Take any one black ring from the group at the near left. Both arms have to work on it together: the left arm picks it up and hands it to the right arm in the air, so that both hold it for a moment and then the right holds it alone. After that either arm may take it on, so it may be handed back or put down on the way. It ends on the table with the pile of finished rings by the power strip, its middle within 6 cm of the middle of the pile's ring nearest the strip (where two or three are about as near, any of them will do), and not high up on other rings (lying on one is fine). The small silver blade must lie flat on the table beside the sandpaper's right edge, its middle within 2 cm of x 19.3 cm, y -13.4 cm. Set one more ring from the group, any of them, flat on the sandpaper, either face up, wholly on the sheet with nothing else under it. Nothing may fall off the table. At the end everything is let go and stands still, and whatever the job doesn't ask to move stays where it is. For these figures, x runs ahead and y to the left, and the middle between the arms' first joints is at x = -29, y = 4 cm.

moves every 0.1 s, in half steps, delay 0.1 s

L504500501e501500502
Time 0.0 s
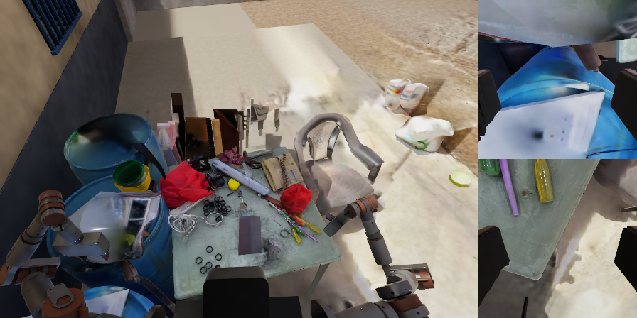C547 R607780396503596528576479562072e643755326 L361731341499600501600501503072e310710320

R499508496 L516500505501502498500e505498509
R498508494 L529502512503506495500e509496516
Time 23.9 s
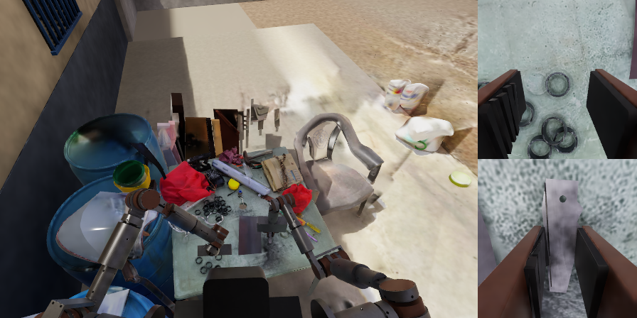C547 R535812402500600501600500496027e575755337 L468795373499593538600500503045e422668361

L499528504
L501536504
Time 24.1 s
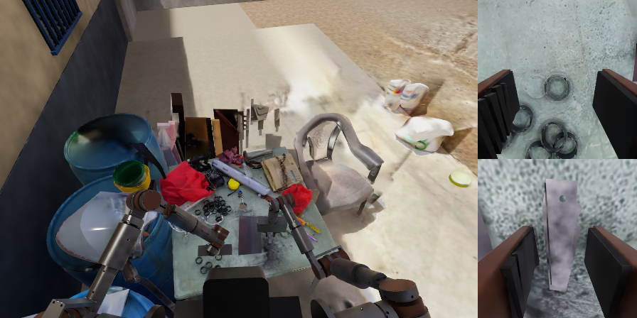C547 R535812402500600501600500496031e575755337 L468797374498592538600500503048e423670362

R502480499 L501542504e494548508
R502460499 L501546502e490554509
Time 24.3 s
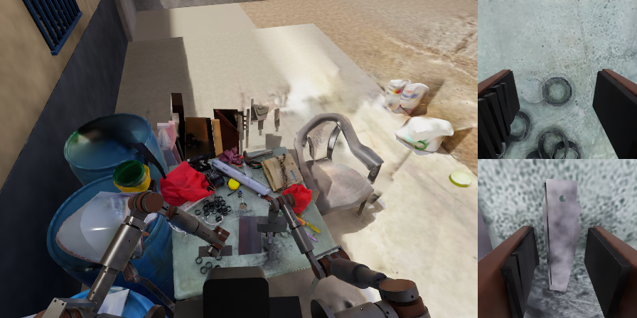C547 R535811401500600501600500496031e575755337 L468802375498592538600501503048e423674362

R513444502 L501542498
R526432503 L499532498
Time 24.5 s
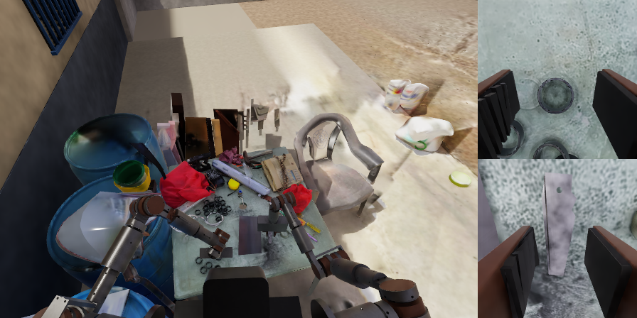C547 R536805401500600500600500496031e576754338 L468806375498592538600501503048e423679363

R555438502 L498524501
R578444501 L500520500
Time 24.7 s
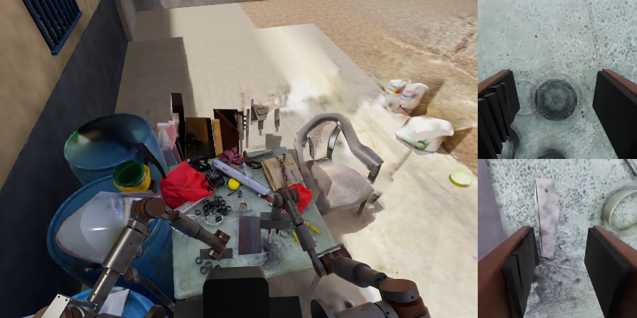C547 R541797401500600501600500496031e579754340 L468809375498592538600501502048e423681362

R579454499 L499516498e487526506
R573460500 L499512498e483526507
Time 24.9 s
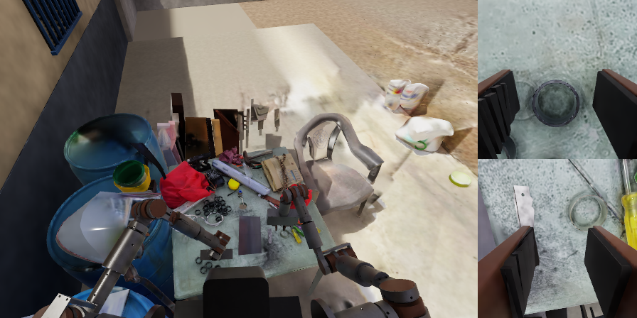C547 R550792401500600501600500496031e584754341 L468811375498592538600501502048e423684363

R554472500 L501506498
R538482501
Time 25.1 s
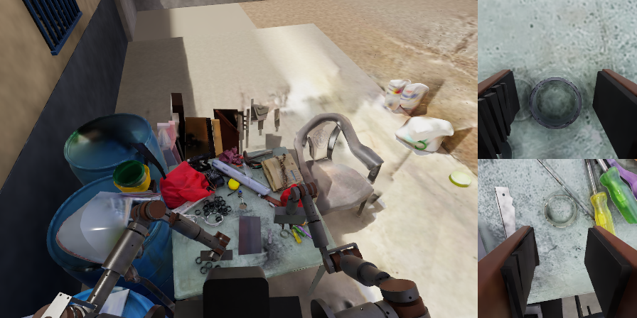C547 R556788401500600501600500495031e588754342 L468812375498593538600501503048e422685363

R519490500
R504498501
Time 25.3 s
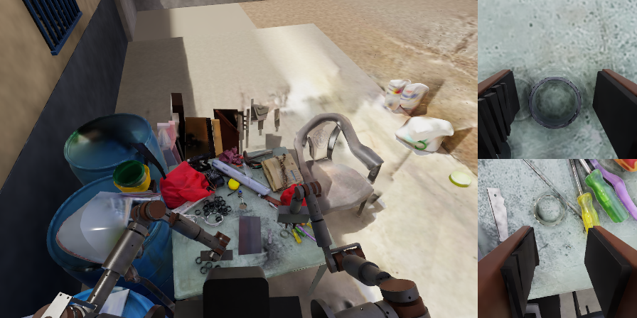C547 R559787401500600501600500495031e590754342 L468812375498592538600501503048e422685363

hold
hold
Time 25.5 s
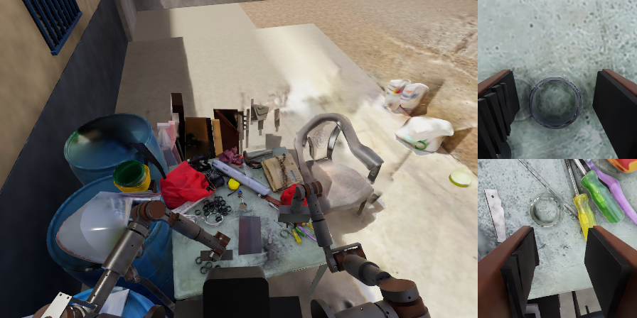C547 R559787401500600501600500495031e590754343 L468812375498592538600501503048e422685363

L500500500500500500474
L500500500500500500474
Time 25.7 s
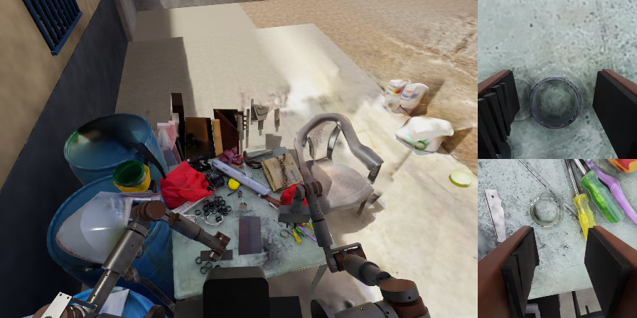C547 R559787401500600501600500495031e590754343 L468812375498592538600501503032e422685363

L500500500500500500491
L498500501500500500491
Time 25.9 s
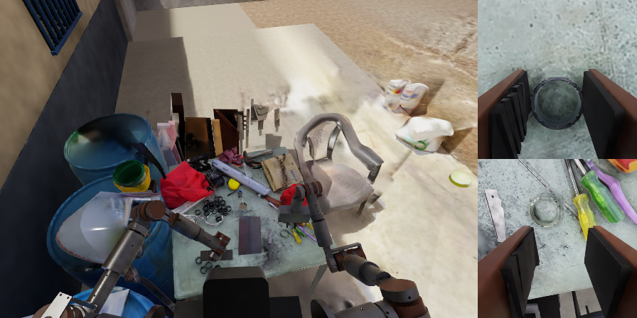C547 R559787401500600501600500495031e590754343 L468812375498592538600501503032e422685363

L498500501500500500491
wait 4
L500482500
L500464500
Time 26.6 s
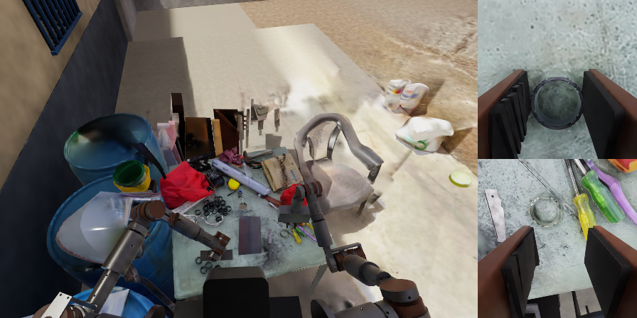C547 R559787401500600501600500495031e590754343 L468811374498593538600501503032e421685363

L508452506500504500490
L514444510500506500490
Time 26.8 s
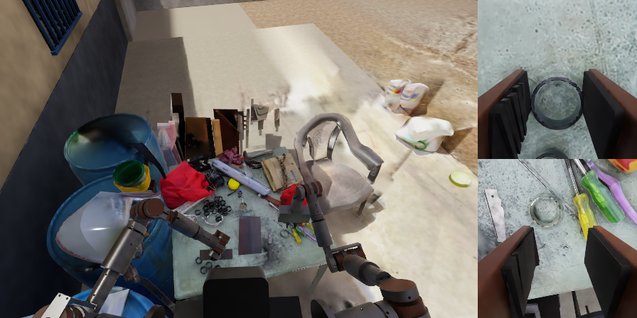C547 R559787401500600501600500495031e590754343 L468806375499593537600501501032e420681364

L531458526502514499490
L547476536501520498490e490498503
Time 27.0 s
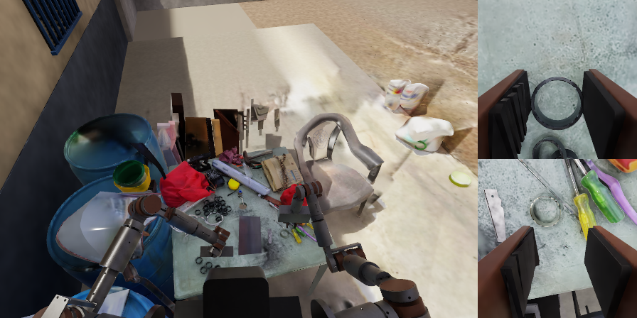C547 R559787401500600501600500495031e590754343 L470802376500593538600501498032e420678364

L563488548499526498490e494516502
L576494558500534500490
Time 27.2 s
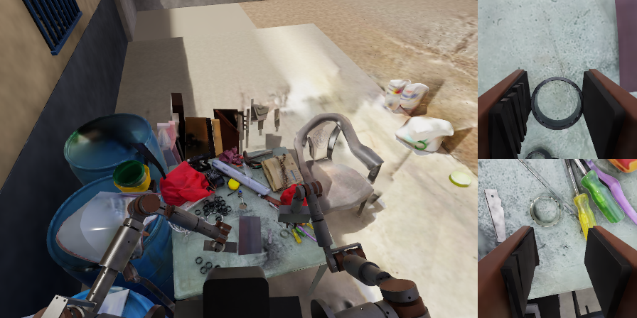C547 R559787401500600501600500495031e590754343 L478799383505592538599501485032e419678364

L583496565500536500490
L587496565500538500490
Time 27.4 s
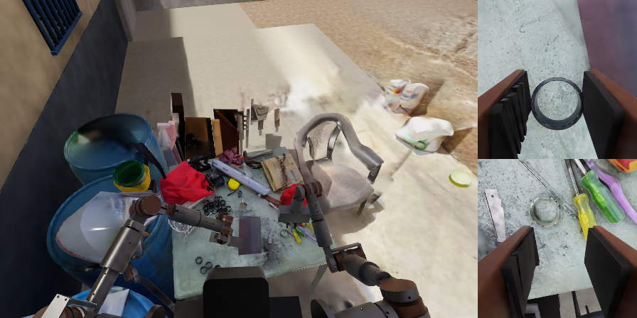C547 R559787401500600501600500495031e590754343 L485798388509592537597501474032e420681364

L579498559500534500490
L573500553499530498490
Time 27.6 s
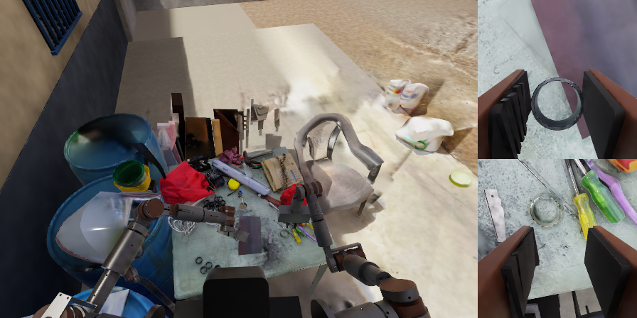C547 R559787401500600501600500495031e590754343 L496798397515592535590502457032e422687363

L556516539499522498490
L540530528498514501490
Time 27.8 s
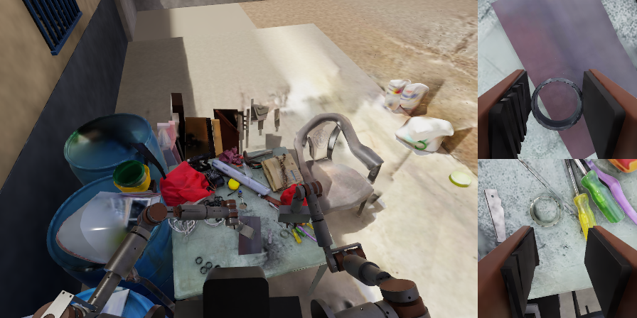C547 R559787401500600501600500495031e590754343 L503798402519592534586501449032e424693361

L523542514498508501490
L511550503499504498490
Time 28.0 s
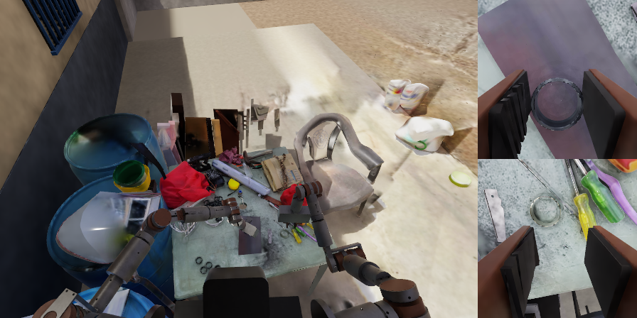C547 R559787401500600501600500495031e590754343 L506803404520593532584501446032e426698360

L504540499
L499524498
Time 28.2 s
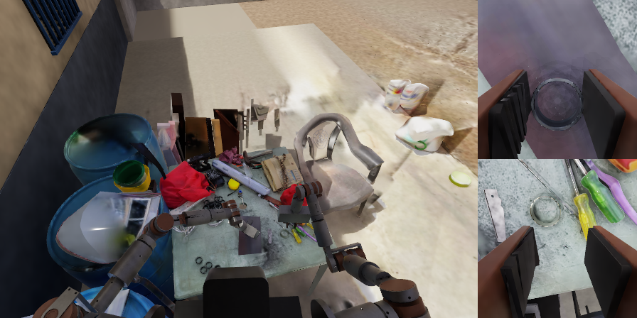C547 R559787401500600501600500495031e590754343 L506807404521593532583501445032e427702358

L499516498
L500512500
